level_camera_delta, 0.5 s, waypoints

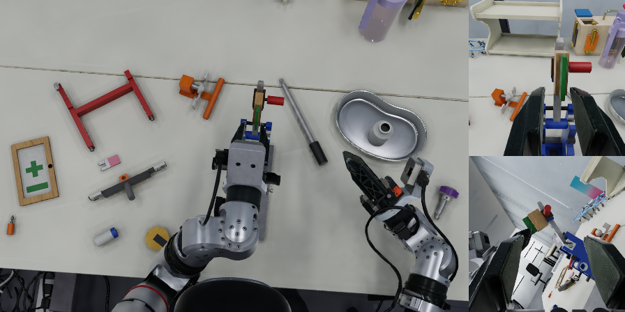R 184 776 228, -66 -32 68, 9 86 50, 55. L 27 723 261, 12 19 97, 99 -1 -13, 23. Camera 925, 0 96 29, 100 0 0

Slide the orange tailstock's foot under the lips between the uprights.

R499500500500500501501 L463518479494507502499
